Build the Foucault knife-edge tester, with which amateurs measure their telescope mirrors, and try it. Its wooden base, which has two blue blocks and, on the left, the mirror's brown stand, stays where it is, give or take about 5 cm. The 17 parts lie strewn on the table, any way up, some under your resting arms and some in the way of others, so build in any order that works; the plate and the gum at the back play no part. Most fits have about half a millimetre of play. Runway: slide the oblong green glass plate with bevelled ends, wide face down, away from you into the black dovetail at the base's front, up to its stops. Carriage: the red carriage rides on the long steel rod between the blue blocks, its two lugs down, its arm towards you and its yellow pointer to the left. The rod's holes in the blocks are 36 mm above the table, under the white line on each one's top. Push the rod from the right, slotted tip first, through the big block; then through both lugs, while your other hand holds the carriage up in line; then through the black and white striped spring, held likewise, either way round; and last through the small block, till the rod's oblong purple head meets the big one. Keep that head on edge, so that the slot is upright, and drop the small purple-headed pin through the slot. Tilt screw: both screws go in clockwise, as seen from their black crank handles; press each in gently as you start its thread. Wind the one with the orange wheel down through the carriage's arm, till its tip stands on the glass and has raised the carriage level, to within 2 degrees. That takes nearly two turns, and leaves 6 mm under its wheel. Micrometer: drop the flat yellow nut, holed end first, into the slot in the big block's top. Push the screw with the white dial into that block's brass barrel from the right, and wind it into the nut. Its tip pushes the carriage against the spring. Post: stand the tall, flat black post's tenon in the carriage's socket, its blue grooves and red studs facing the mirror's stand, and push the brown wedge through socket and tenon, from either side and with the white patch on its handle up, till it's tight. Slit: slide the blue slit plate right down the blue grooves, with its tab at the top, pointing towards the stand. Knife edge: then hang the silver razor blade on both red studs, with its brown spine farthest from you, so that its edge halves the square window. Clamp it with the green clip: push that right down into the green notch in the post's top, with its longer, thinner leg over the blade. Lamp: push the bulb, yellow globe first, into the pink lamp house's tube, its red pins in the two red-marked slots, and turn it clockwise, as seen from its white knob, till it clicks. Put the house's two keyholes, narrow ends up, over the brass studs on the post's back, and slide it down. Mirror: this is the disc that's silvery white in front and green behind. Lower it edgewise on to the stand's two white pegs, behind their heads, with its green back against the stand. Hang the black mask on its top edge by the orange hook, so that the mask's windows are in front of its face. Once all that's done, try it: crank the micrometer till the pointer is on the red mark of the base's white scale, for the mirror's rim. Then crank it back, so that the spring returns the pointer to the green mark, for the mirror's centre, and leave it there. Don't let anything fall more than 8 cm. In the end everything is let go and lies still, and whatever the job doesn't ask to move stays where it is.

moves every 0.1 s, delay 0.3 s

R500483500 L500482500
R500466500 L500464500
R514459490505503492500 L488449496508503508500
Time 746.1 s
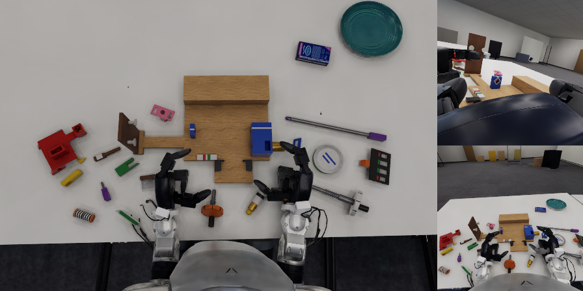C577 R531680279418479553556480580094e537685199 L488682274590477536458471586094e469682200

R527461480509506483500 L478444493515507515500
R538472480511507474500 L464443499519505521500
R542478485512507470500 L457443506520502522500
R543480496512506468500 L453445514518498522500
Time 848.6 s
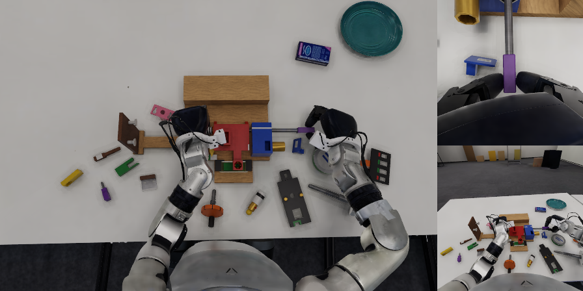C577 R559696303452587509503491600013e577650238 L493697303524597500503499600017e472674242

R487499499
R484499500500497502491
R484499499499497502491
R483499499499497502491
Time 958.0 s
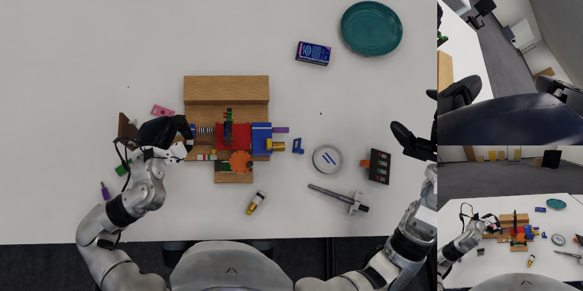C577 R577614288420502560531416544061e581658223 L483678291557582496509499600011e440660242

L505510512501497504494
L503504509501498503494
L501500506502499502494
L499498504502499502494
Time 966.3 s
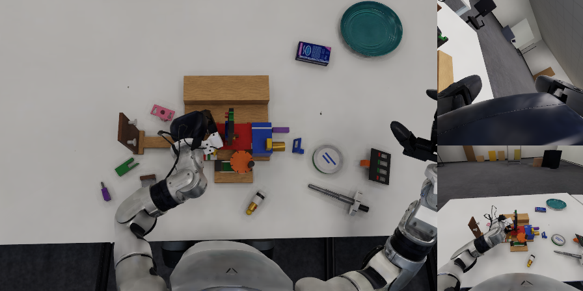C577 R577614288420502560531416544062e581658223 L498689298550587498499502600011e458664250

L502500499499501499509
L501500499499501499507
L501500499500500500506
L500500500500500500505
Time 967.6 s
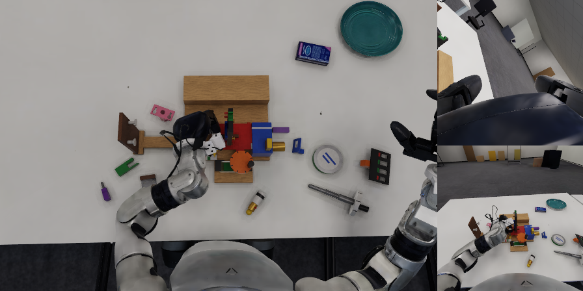C577 R577614289421503561531415544058e581658223 L500688297551586497502502600020e458664250

R497541530503518467486 L478448523512501477500
R489544528503513465494 L472442525516501475500
R479549524501505463500 L464438522520501476500
R473553520500500462500 L460437518522500479500
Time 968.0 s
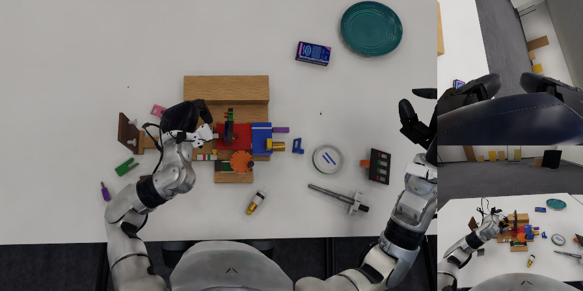C577 R582623297441516579522409535021e580659225 L495678301557582501501498600020e454660251

R467559514498493463500 L456438509523500483500
R465562510496489464500 L455439503524500485500
R464565503493484467500 L453439496526499489500
R465566497492482470500 L452440491527498491500
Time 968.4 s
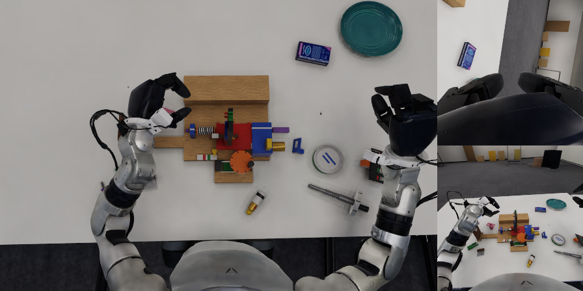C577 R576642306462538584479408533016e579659228 L482655310579559518497474597020e445659247

R469566489489479474500 L452442483527498494500
R472566485488478476500 L452444477527498495500
R477562480486478479500 L454446470528497498500
R482558476485480482500 L455448466528496500500
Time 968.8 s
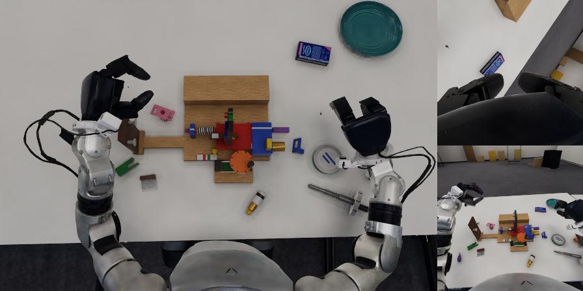C577 R564665307467560573440427532016e577660231 L465634309584540536489446584020e440658243

R487546477487483486500 L462456465525496502500
R490537480489486490500 L468462466522497502500
R492528490493491494500 L482479478513498501500
R493523497496495497500 L492492490505500501500
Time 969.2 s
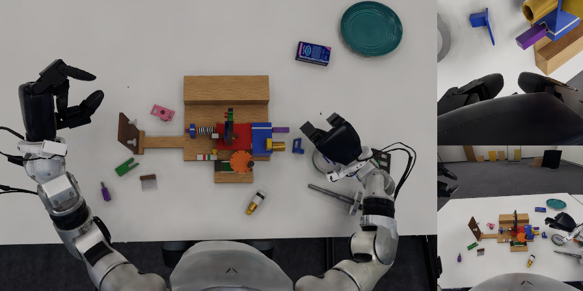C577 R557686299468579553417450525016e576660233 L449615300583522552484422560020e435657238

R496513501498498499500 L499500497
R499505501
R498499502
R497498502 L500502500
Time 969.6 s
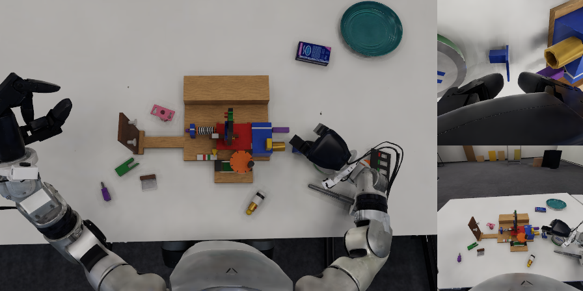C577 R554696295469585542412458520016e574660236 L442607293581514557483413546020e434656237

R497498502 L500502500
R497498502 L500502501
R497498502
R498498502
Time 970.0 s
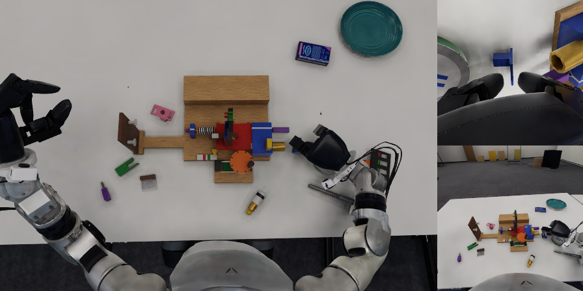C577 R555697295469586541411458520016e573661236 L442607293581515557483413546020e434656236

R499498501
hold
hold
hold
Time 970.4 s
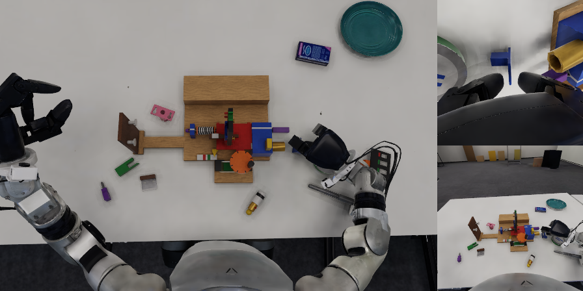C577 R554697295469586541411458520016e573661236 L442608293581515556484413547020e433656236

R499502501
R499505502
R499507503
R501508502
R501509501
R501509501
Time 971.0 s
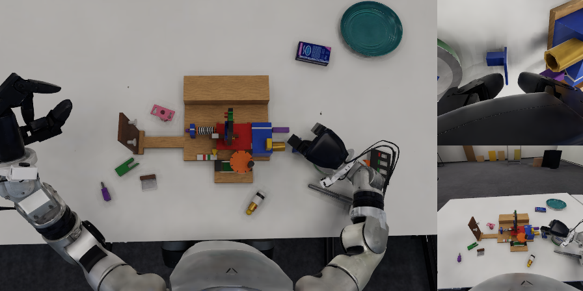C577 R553697296467585542412457519016e572661237 L442608293581515556484413547020e433656236

R501509501
R501509501
R501507500
R502505499
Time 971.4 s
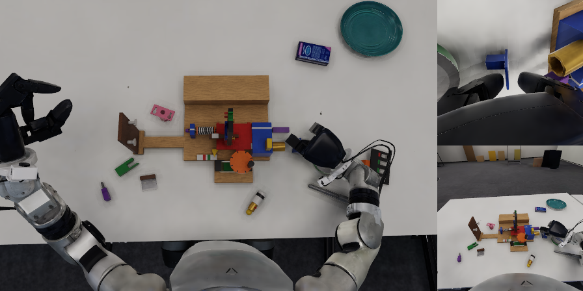C577 R553699297467585542412456519016e570661239 L442608293581515556484413547020e433656236

R502503499
R501502499
R501502499
hold
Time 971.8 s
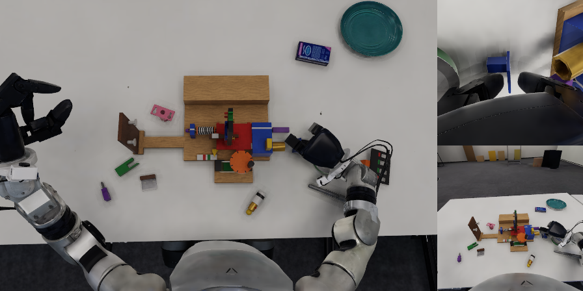C577 R553701297468585542412457520016e569662241 L442608293581515556484413547020e433656236

R501502499
hold
hold
R500500500500500500486
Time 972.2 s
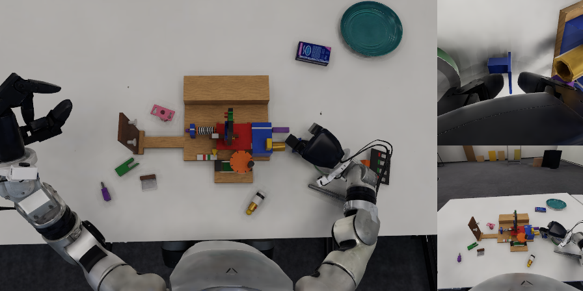C577 R553701297468585542412457519016e569662241 L442608293581515556484413547020e433656236

R500500500500500500486
R500500500500500500493
hold
hold
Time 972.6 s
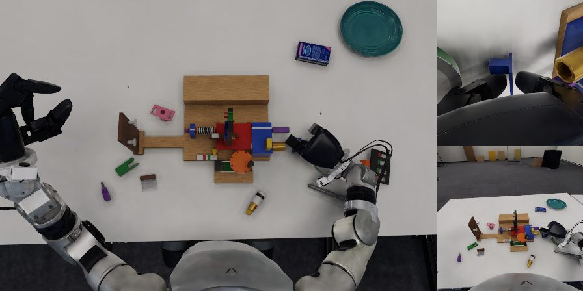C577 R553702297469585542411458519005e569662241 L442608293581515556484413547020e433656236

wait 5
R500488500
R500477500
R495464487507500500500
R491459474513502499500
R486464467516514500500
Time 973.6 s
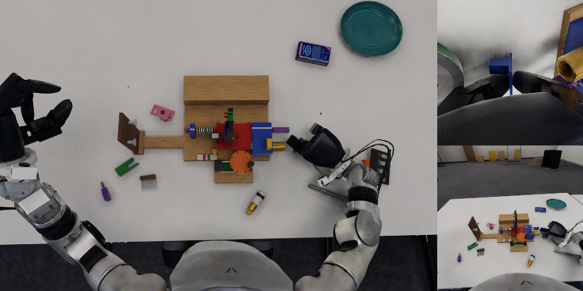C577 R554700297471586541410460520001e571661238 L442608293581515556484413547020e433656236

R481469471517525502500
R486479477511534505500
R493485483506538506500
R498497485499536508500
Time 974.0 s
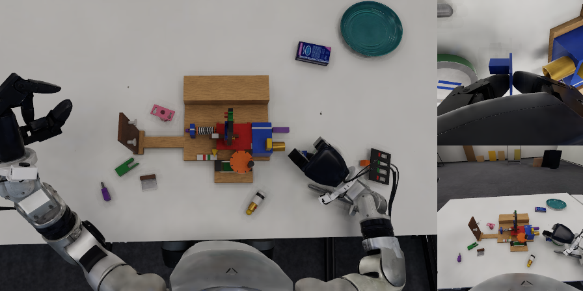C577 R553694285480584550411463526001e580661220 L442608293581515556484413547020e433656236

R501508483494533507500
R502514488494522505500
R501518492496511502500
R501513495498504500500
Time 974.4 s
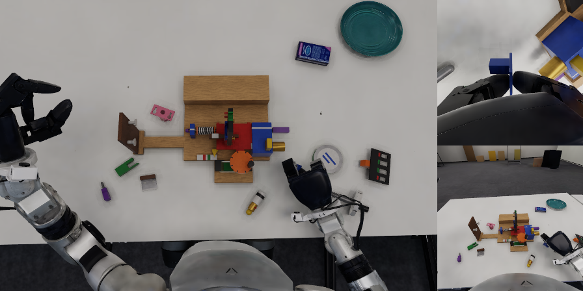C577 R549693278497583556433457560001e577667204 L442608293581515556484413547020e433656236

R501509495
R499503496
R499502496
R499502496
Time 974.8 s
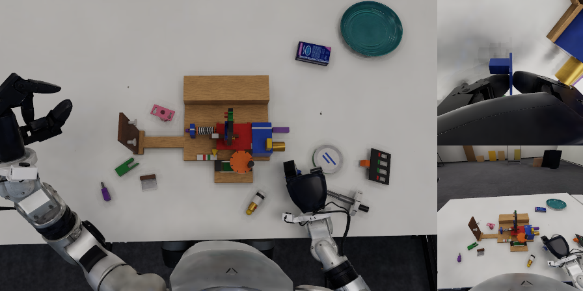C577 R550698276502585552444457571001e573672201 L442608293581515556484413547020e433656236

R499502496
R499500497
hold
hold
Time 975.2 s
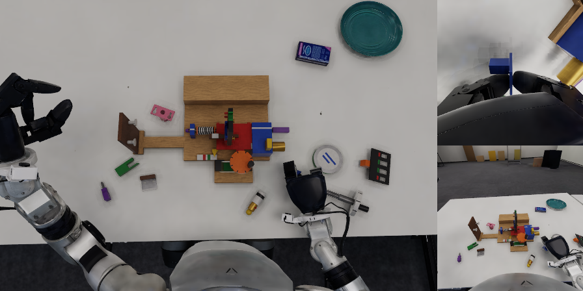C577 R550698275502585552445458572001e572672201 L442608293581515556484413547020e433656236

hold
hold
R500502500
R500505500
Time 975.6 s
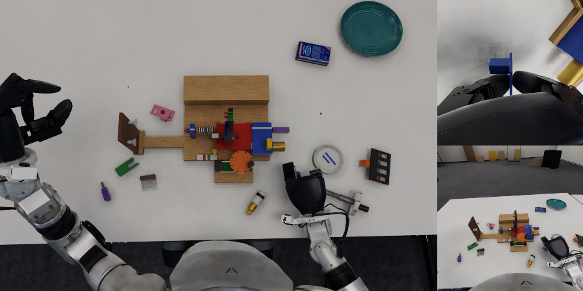C577 R550698275502585552444458571001e572672200 L442608293581515556484413547020e433656236

R500507500500499499500
R501508499
R500508499
R499508500
R499509500
R499508500
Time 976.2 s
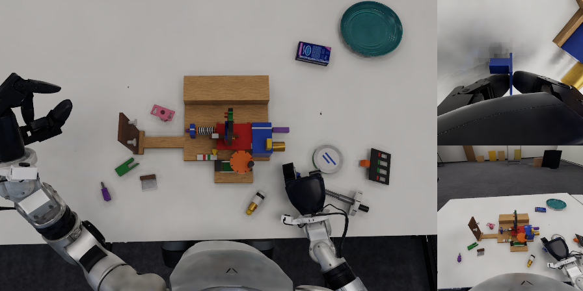C577 R550700275502585552444458571001e572672200 L442608293581515556484413547020e433656236

R499505500
R499505500
R500500500500500500500
hold
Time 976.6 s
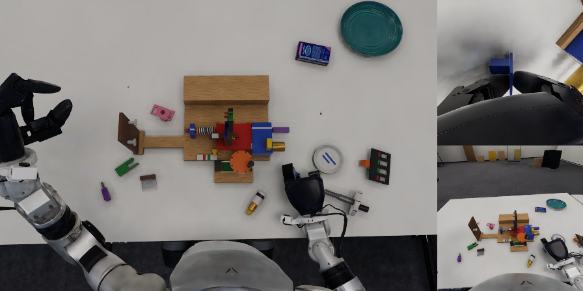C577 R550701275502585553444457571001e571673200 L442608293581515556484413547020e433656236

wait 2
R500501500500500500519
R500501500500500500519
R500501500500500500514
R500501500500500500510
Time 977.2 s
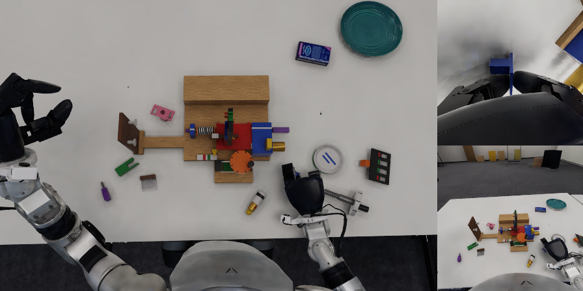C577 R550701275502584554444457570001e571673200 L442608293581515556484413547020e433656236

R500501500500500500508
R500500500500500500507
R500500500500500500506
R500500500500500500505
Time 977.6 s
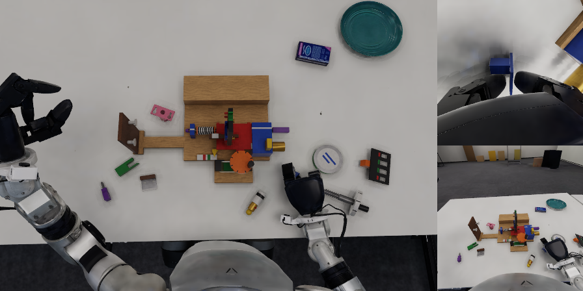C577 R550702275502584554444457570010e571673200 L442608293581515556484413547020e433656236

R500500500500500500505
R500500500500500500505
R500500500500500500505
R500500500500500500505
R499490499500500500496
R499480497
R500476497493496504500
R502477499487492508500
R501487500480489515500
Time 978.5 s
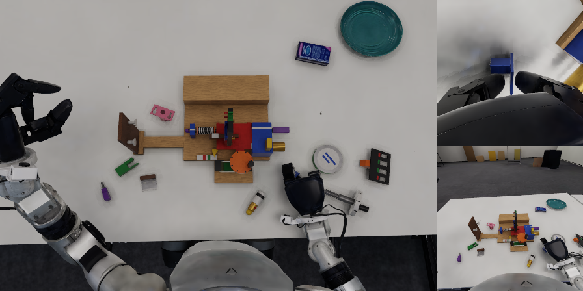C577 R550700274502585553444457571012e572672200 L442608293581515556484413547020e433656236

R500492501478487519500
R502496502479488523500
R504497502481490524500
R504496502485493525500
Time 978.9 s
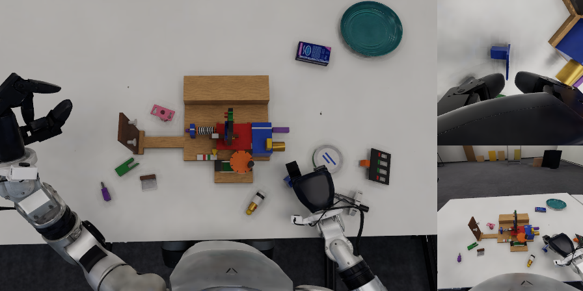C577 R550695274490592538440464571012e578665202 L442608293581515556484413547020e433656236

R505496502489494524500
R502502502493496519500
R500508503496498513500
R499506502498500507500
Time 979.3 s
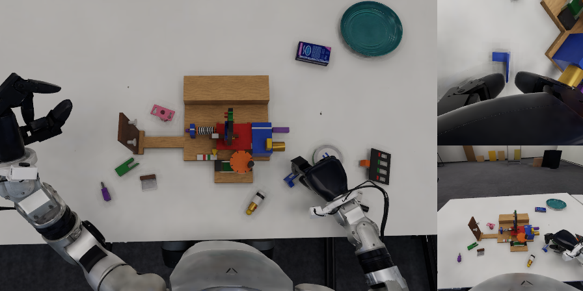C577 R551695274462591516441463571012e581661208 L442608293581515556484413547020e433656236

R501501502500501503500
R501496503
R502495503
R502496503
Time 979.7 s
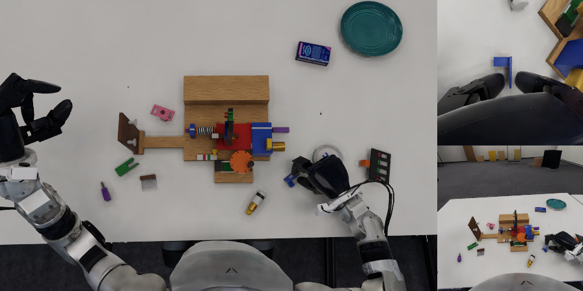C577 R551698274449586509444459572012e580662211 L442608293581515556484413547020e433656236

R501496503
R501496503
R501496503
R502497502
R501498502
hold
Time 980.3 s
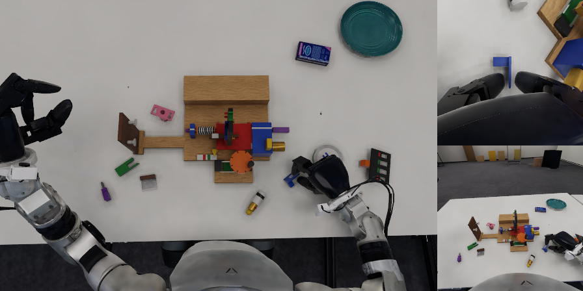C577 R551698274449585509444459572012e580662211 L442608293581515556484413547020e433656236

hold
hold
hold
R500502500
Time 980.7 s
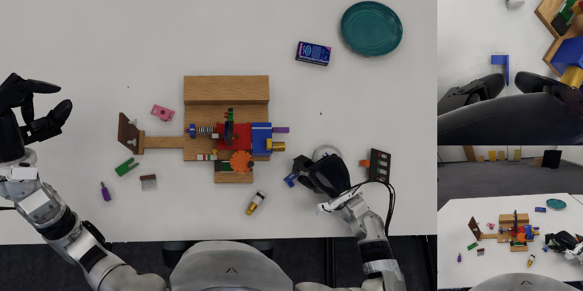C577 R551697275449585510445458572012e580663211 L442608293581515556484413547020e433656236

R499505501
R498506501
R496508500
R496510499
R496510499
R496510499
R495510498
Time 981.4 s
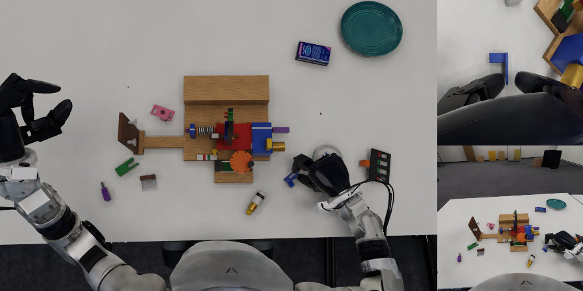C577 R551698276448585511446457572012e580663212 L442608293581515556484413547020e433656236

R496507498
R497505498
R498503498
R498503498
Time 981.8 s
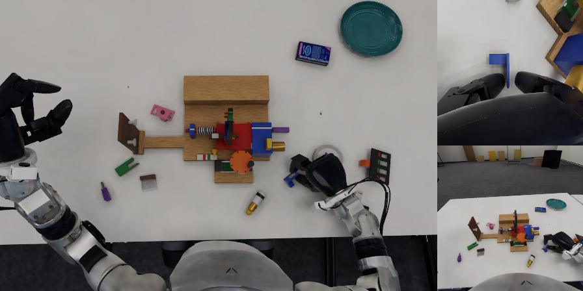C577 R550701276448585511446457572012e579665212 L442608293581515556484413547020e433656236

R498503498
R498503498
R498502499
R498501499
hold
R499500500500499500489
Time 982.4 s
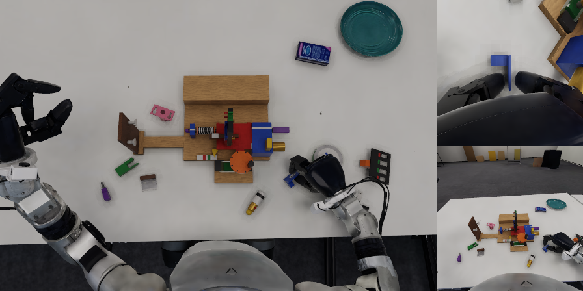C577 R550702275449585511445458572012e579665213 L442608293581515556484413547020e433656236

R500500500500500500489
R500500500500500500495
hold
hold
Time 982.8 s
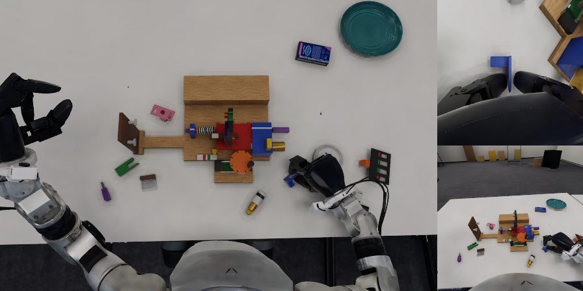C577 R550702275449585510444458572004e579665213 L442608293581515556484413547021e433656236

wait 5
R500489500 L509498486504502513505
R499477500 L517496473509504526505
R495459509501498501500 L523496464512506535505
R492449518503497502500 L525497464514506537505
R486440527504496502500 L524501467513506537505
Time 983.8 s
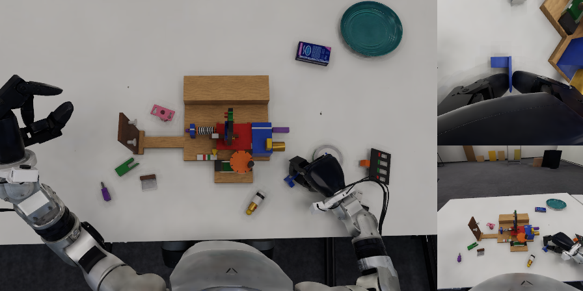C577 R550700275450586510444459572001e579664213 L444608291580521556491411546021e433655235

R482436531504496501500 L523504470512506537500
R475436533501496501500 L521507474510506538500
R471439532497496500500 L520509477509506538500
R462446528491496499500 L519510480509507537500
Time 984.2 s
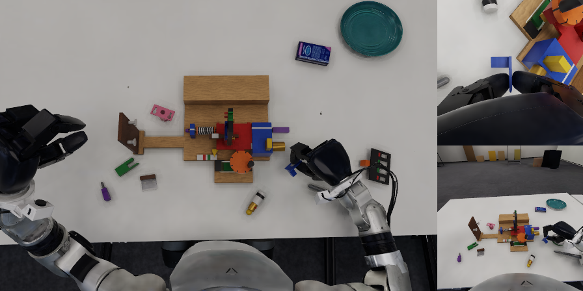C577 R547683282450586511440457568001e581659217 L452607279570545555535411529021e429652231

R458451525486496497500 L519511482507508536500
R452459520481497493500 L518513485506508537500
R447464515478496490500 L516515488505507537500
R441474504475496485500 L515516490505507537500
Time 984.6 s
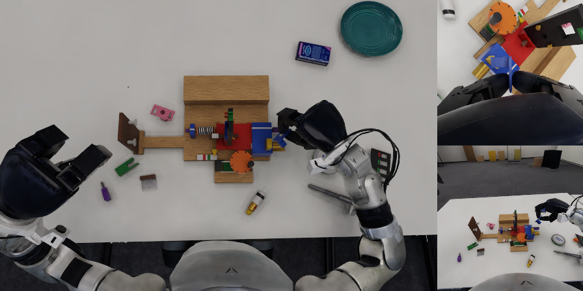C577 R534660294450587506435458564001e577654234 L459610270547566559575435514022e427645230

R438483496474496481500 L515518491504507536500
R440500481475495476500 L516520492504507536500
R444513473476495473500 L516522493504508536500
R456524468480495473500 L515525494506509535500
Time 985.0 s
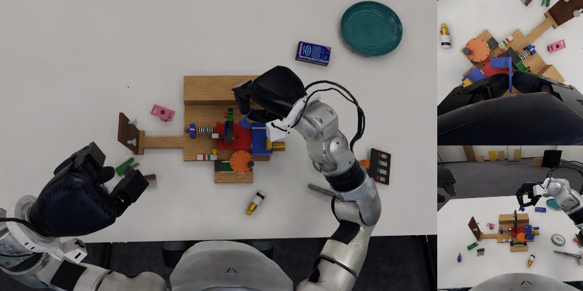C577 R512646298462591481426483565001e561642253 L465614265517575564597477502022e426636230

R465528468484494474500 L515527496507510534500
R479527474488496479500 L515531498508513533500
R485523479492497483500 L516533498509515532500
R494512490497500490500 L516537500508518531500
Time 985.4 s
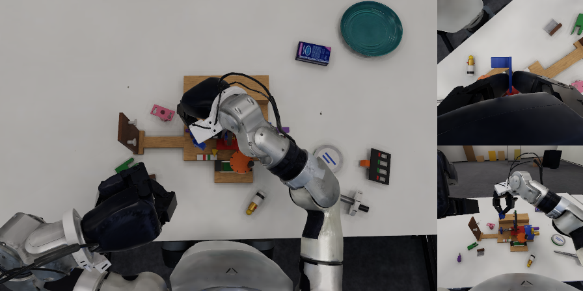C577 R491650288494588452420524555001e540633260 L472621261491569572597522491022e427628230

R498503497500500495500 L516537501509519531500
R501498502502501498500 L516539504509520530500
R500497502 L517540506509521529500
R500497502 L516541509508520526500
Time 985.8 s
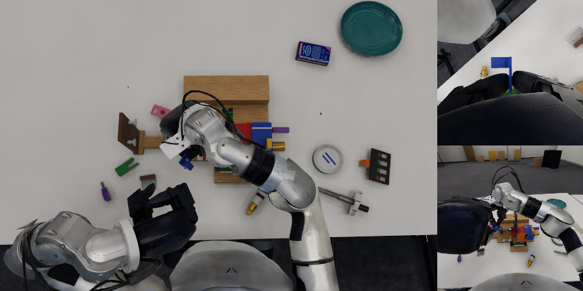C577 R486658280510581443423543547001e532633259 L478632260483552584577560478022e430626237

R500497501 L515540511508519524500
R500498501 L509530517505512516500
L503519522503505509500
L500508517
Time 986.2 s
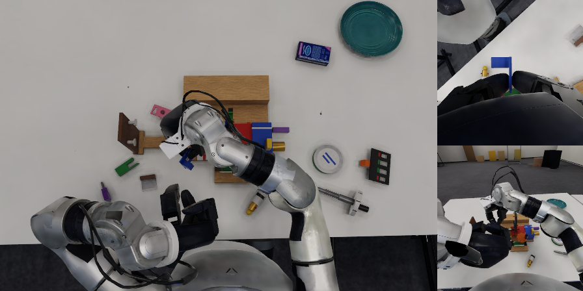C577 R486658281511581443423543548001e532633259 L484647261494537593544585469022e437628247

L500502510
L501500504
L502499503
L502499502
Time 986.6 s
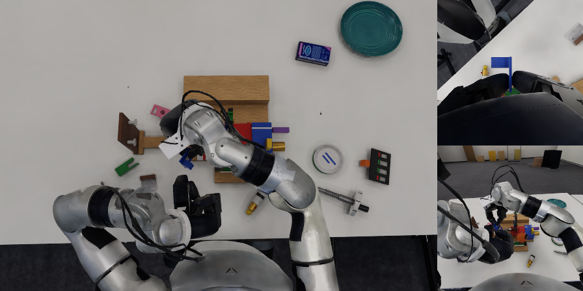C577 R486658281511582444424543548001e532633259 L485653266498533595530590470022e441633252

L502499502
L501499502
hold
hold
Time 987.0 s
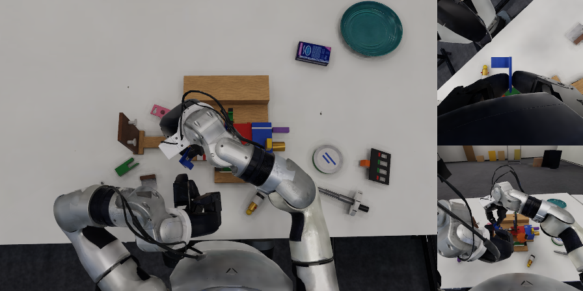C577 R486658281511582444424543548001e532633259 L485653266497533594530590470022e442633252

hold
hold
hold
L499495490499499498500
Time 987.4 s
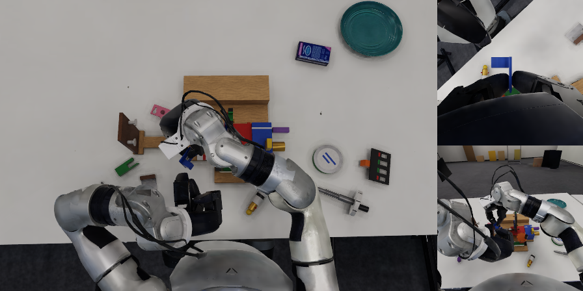C577 R486658281511582444424543548001e532633259 L486653267497533594531590470022e442634252

L499489480498497496500
L493476479493490488500
L489467483488484480500
L486463489485480473500
L487462492485480470500
L487465494485481469500
